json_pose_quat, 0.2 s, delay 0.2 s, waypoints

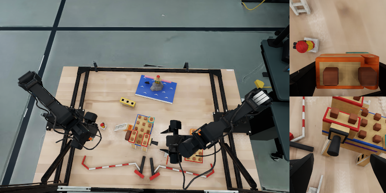R -147 -67 191, 14 75 -65, 98 -1 19, 69. L -100 313 100, -5 -21 -98, -95 31 -2, 63. Camera -307 13 1034, 42 1 -91, 2 -100 0
{"right": {"position": [-0.147, -0.067, 0.191], "rotation": [0.224, -0.618, -0.665, -0.354], "gripper": 0.069}, "left": {"position": [-0.100, 0.313, 0.100], "rotation": [0.081, 0.582, -0.806, 0.074], "gripper": 0.063}}

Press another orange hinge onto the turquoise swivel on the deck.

{"right": {"position": [-0.143, -0.075, 0.186], "rotation": [0.203, -0.590, -0.707, -0.334], "gripper": 0.068}, "left": {"position": [-0.098, 0.302, 0.121], "rotation": [0.052, 0.570, -0.817, 0.064], "gripper": 0.023}}
